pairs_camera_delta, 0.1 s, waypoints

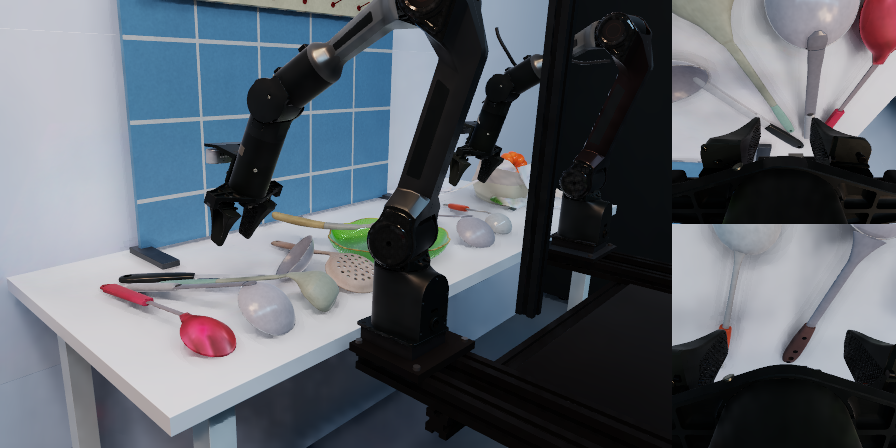R 314 -108 1294, -23 86 46, -78 12 -61, 100. L -159 13 843, -35 84 42, -56 17 -81, 52. Camera 358, 1 -96 -27

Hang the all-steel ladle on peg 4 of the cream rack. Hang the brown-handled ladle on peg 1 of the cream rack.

R: position x=-17 y=+5 z=+11 rotation rx=-4.0 ry=+3.1 rz=-1.7 | L: position x=-38 y=+11 z=+7 rotation rx=-1.9 ry=-1.7 rz=-5.2 grip=-7
